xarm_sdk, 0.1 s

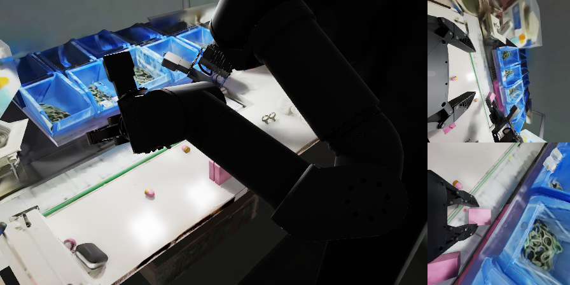R 407 72 28, 39 27 -88, 57 -82 0, 50. L 264 333 211, 78 -21 -59, -27 -96 0, 108. Camera -351 632 692, 57 -53 -62, -69 -73 -1
right.set_servo_cartesian([406.6, 72.1, 28.2, -179.9, -28.6, 34.7])
right.set_gripper_position(392)
left.set_servo_cartesian([263.8, 332.9, 210.9, -179.5, -54.0, -16.0])
left.set_gripper_position(850)

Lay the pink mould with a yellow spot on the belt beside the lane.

right.set_servo_cartesian([405.1, 73.4, 24.0, -179.9, -28.6, 34.4])
right.set_gripper_position(633)
